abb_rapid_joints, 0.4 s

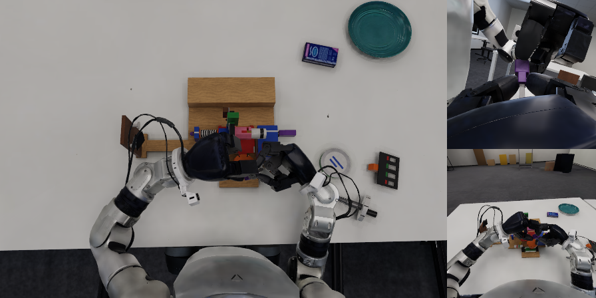R joints 3 -7 -6 -25 1 30 48, 250 -40 170, -33 93 14, 92 29 26, 7, tips -18 73 117, -18 97 117, -53 46 56. L joints -25 36 -34 -4 18 -37 4, 242 -22 191, -9 -74 -66, 0 -66 75, 23, tips 7 68 123, 12 106 121, 51 52 62. Camera 147 23 832, 22 1 -98, 3 -100 0
T_ROB_R: MoveAbsJ [3.2,-6.7,-6.2,-24.9,0.9,30.1,48.1], vmax, fine, tool0;
T_ROB_R: g_MoveTo 7.1;
T_ROB_R: Set_thumb [-18.2,73.3,116.7];
T_ROB_R: Set_index [-17.8,96.9,116.9];
T_ROB_R: Set_middle [-52.6,46.4,55.8];
T_ROB_L: MoveAbsJ [-25.2,36.0,-34.5,-3.6,17.7,-37.4,4.3], vmax, fine, tool0;
T_ROB_L: g_MoveTo 23.2;
T_ROB_L: Set_thumb [7.2,67.7,123.3];
T_ROB_L: Set_index [12.5,106.1,121.4];
T_ROB_L: Set_middle [50.8,52.1,61.7];

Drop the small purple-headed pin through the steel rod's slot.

T_ROB_R: g_MoveTo 0.0;
T_ROB_R: Set_thumb [-18.3,73.2,116.7];
T_ROB_R: Set_index [-17.8,97.1,117.0];
T_ROB_L: MoveAbsJ [-24.6,34.8,-35.2,-3.3,19.4,-37.0,5.1], vmax, fine, tool0;
T_ROB_L: g_MoveTo 29.3;
T_ROB_L: Set_thumb [7.0,68.2,123.2];
T_ROB_L: Set_index [12.3,105.4,121.2];
